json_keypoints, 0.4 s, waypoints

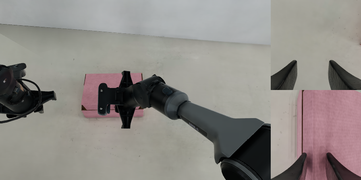R 337 64 97, 28 41 -87, 93 9 35, 23. L 264 295 144, 14 7 -99, 36 -93 -1, 39. Camera 21 -21 713, 51 5 -86, 9 -100 0
{"right": {"points": [303.2, 14.5, 201.3, 316.9, 62.2, 90.0, 357.2, 65.9, 104.9]}, "left": {"points": [247.6, 286.9, 262.6, 275.0, 267.2, 143.7, 253.6, 322.6, 144.4]}}

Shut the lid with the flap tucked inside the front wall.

{"right": {"points": [300.7, 15.1, 191.9, 315.8, 63.4, 81.0, 355.1, 67.1, 96.0]}, "left": {"points": [247.6, 286.9, 262.7, 274.9, 267.2, 143.7, 253.4, 322.8, 144.5]}}
